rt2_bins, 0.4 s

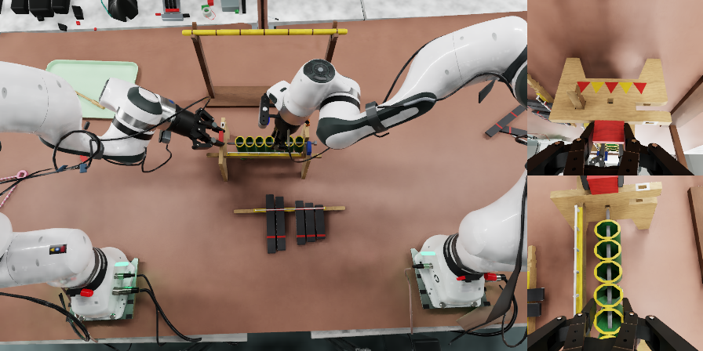R 375 -19 126, 0 27 -96, 100 -7 -2, 39. L 384 155 149, -3 -71 -70, 100 -4 0, 41. Camera -90 16 1039, 36 1 -93, -3 -100 -2

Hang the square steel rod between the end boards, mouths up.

0 129 129 128 128 128 128 255 128 128 128 128 128 128 254
